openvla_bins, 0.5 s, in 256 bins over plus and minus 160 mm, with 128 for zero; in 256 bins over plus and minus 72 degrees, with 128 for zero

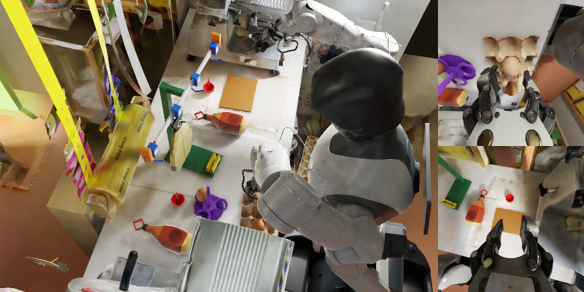R 109 -369 1564, -77 35 54, 1 -84 55, 37. L 144 172 1399, -1 55 84, 99 13 -7, 51. Camera 1335, 1 -55 -84

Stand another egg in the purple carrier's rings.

128 128 128 128 128 128 81 128 135 138 129 128 128 96
